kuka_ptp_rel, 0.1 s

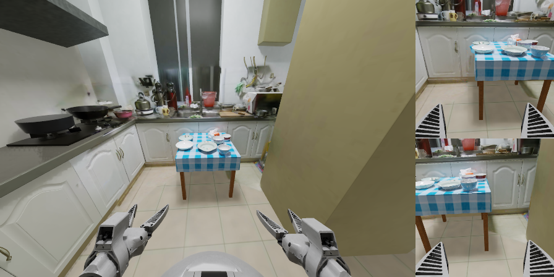R joints -127 -1 8 -162 8 -17 4, 341 -244 92, 93 4 -36, 4 -100 -2, 119. L joints 127 -3 -8 -164 -6 17 -6, 347 251 111, 94 -2 -33, -1 -100 2, 119. Base. Head 0 24. Camera 35 25 557, 91 0 -41, 0 -100 1

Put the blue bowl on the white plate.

SET_base({forward 4.7, left 0.0, turn_left 0.00})
